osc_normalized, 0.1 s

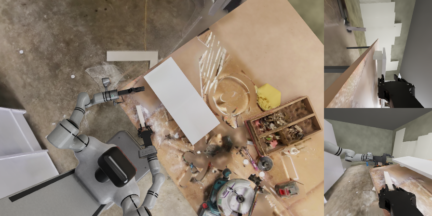R 238 70 26, 39 86 -33, 91 -41 0, 23. L 369 230 80, 88 -47 -8, 6 -6 100, 44. Camera 293 -31 1509, 6 7 -100, 75 -66 0

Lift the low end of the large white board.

[0.007, -0.117, 0.020, -0.002, -0.001, -0.104, 0.43, -0.009, -0.138, -0.010, -0.003, 0.015, -0.026, -0.37]
